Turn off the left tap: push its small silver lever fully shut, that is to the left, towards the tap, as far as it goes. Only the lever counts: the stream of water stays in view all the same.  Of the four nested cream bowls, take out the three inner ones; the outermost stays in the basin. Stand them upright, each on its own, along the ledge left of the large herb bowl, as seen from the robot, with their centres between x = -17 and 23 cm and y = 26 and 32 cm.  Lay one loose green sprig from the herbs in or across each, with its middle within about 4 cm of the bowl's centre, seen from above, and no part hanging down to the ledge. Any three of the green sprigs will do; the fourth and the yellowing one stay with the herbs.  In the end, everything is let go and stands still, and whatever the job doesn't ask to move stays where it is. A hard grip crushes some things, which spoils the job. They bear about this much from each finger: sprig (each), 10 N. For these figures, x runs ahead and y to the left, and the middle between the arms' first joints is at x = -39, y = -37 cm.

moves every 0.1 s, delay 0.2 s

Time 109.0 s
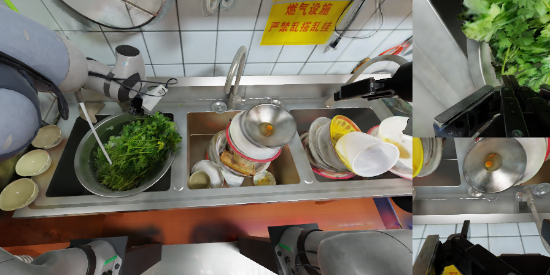C560 R597578325496586551400499494088e596540173 L425665375481598505460497408005e427532276

L500500500499501500495
L500500500499502500514
L500500500499504500500
L500500500498505500505
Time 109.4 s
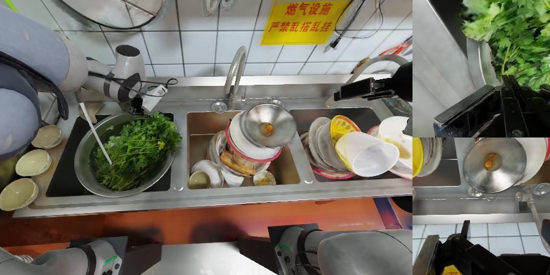C560 R597578325496586551400499494088e596540173 L425665375481598505460497408003e427532276

L501500500499505500492
L501500500499503499488
hold
hold
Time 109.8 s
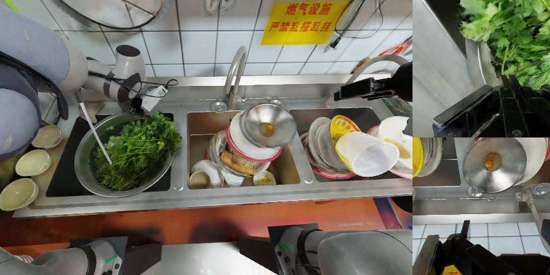C560 R597578325496586551400499494088e596540173 L425665375481598505457496410006e427532276

hold
hold
hold
hold
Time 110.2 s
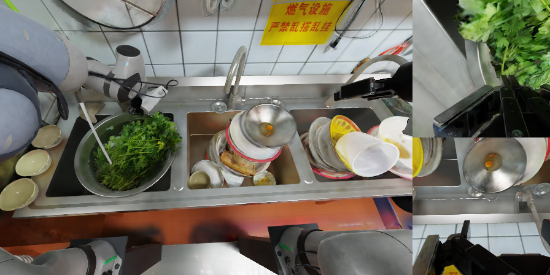C560 R597578325496586551400499494088e596540173 L425665375481598505456496410006e426532276

hold
hold
hold
hold
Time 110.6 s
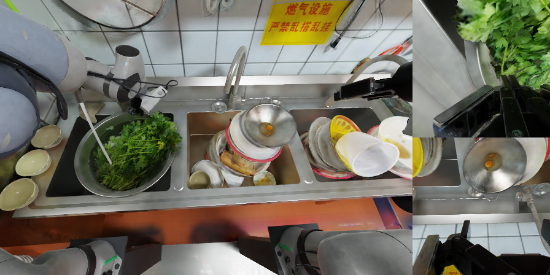C560 R597578325496586551400499494088e596540173 L425665375481598505456496411006e426532276

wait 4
L501500500500498500494
L500500500500497500514
L500500500500496500500
L500500500501495500507
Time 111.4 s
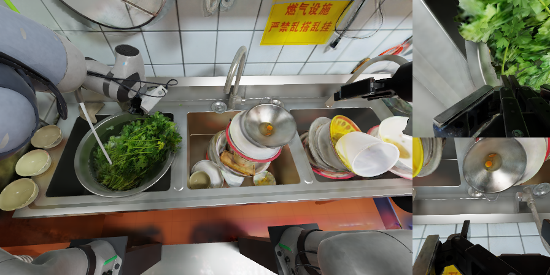C560 R597578325496586551400499494088e596540173 L425665375482598505456496410003e426532276

L499500501501495501493
L499500501501496501488
L499500501501497501500
hold
